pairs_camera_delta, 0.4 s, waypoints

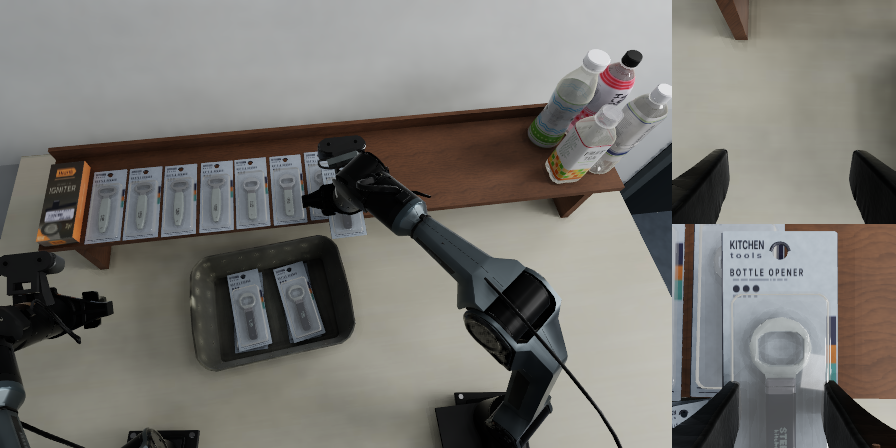R 16 -43 819, -8 9 99, 99 -12 9, 47. L -424 136 705, -7 2 100, 99 -11 7, 66. Camera 902, 2 -45 -89

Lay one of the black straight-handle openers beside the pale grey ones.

R: position x=+19 y=-37 z=+20 rotation rx=+0.4 ry=-1.0 rz=-0.2 grip=-10 | L: position x=+0 y=-1 z=+0 rotation rx=-0.2 ry=-0.2 rz=+0.3 grip=+1
